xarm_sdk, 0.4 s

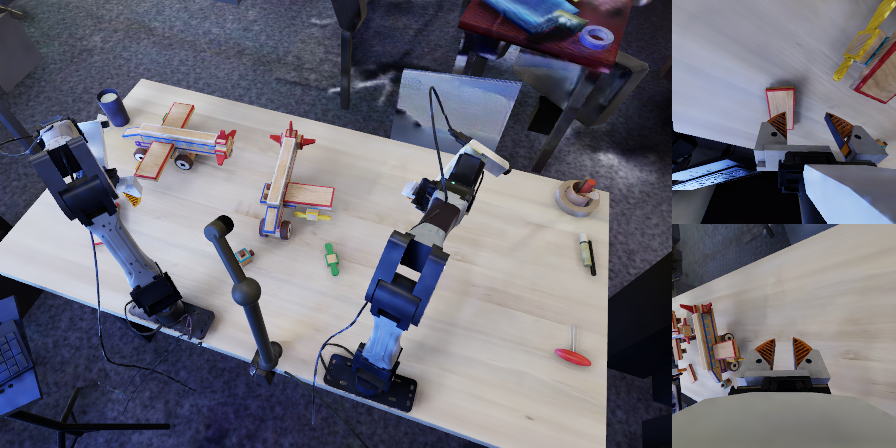R 422 -239 135, 51 36 -78, -1 -90 -43, 35. L 204 517 65, -1 -7 -100, 46 -89 6, 82. Camera -246 -248 1037, 51 17 -85, 32 -95 0
right.set_servo_cartesian([421.8, -238.9, 135.1, -151.2, -27.1, -14.6])
right.set_gripper_position(310)
left.set_servo_cartesian([204.0, 516.9, 65.3, 176.6, 2.5, 27.3])
left.set_gripper_position(726)

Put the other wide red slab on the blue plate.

right.set_servo_cartesian([421.8, -238.6, 135.3, -151.3, -27.2, -14.6])
right.set_gripper_position(312)
left.set_servo_cartesian([197.3, 550.1, 53.0, 178.6, 1.0, 29.6])
left.set_gripper_position(739)
